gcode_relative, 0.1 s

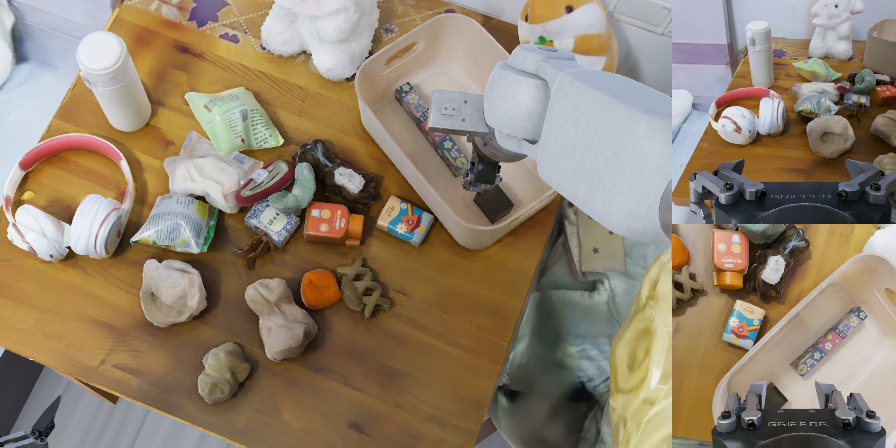R 617 -160 152, 24 8 -97, 97 -7 24, 50. L 302 347 188, 79 -20 -58, -24 -97 0, 102. Camera 148 -17 1156, 35 2 -94, 5 -100 0

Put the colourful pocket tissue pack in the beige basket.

T1 G91 G1 X-5.2 Y3.5 Z1.7 A-1.9 B-0.5 C3.9 S66.2
